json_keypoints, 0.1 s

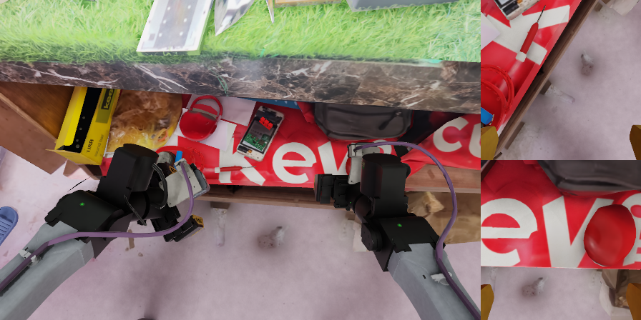R 385 -232 110, 63 3 -78, 8 -100 2, 92. L 309 105 122, 32 -47 -82, -84 -55 -1, 92. Camera 155 -20 760, 37 3 -93, 8 -100 0
{"right": {"points": [310.0, -236.1, 203.3, 381.1, -176.5, 108.7, 389.5, -288.5, 111.2]}, "left": {"points": [271.1, 161.1, 220.6, 262.4, 74.0, 121.1, 356.4, 135.4, 122.5]}}

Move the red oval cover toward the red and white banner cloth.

{"right": {"points": [300.1, -228.9, 211.7, 365.2, -159.3, 119.4, 386.6, -270.2, 120.0]}, "left": {"points": [271.1, 161.2, 220.5, 262.4, 74.1, 121.0, 356.5, 135.9, 122.4]}}
